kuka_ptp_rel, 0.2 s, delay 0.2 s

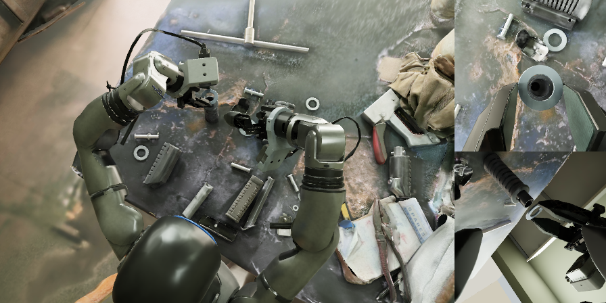R joints -127 -34 88 55 -61 -78 -33, 316 55 182, 0 75 -66, -61 52 60, 82. L joints -95 72 -48 5 -35 73 -71, 328 153 141, 32 -47 -82, -81 -58 2, 36. Camera 97 -35 857, 20 12 -97, 51 -86 0

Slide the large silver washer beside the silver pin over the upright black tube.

L: PTP_REL {A1 0.66, A2 0.03, A3 0.40, A4 -0.33, A5 -0.30, A6 0.00, A7 0.55}
L: GRIP(23.5)
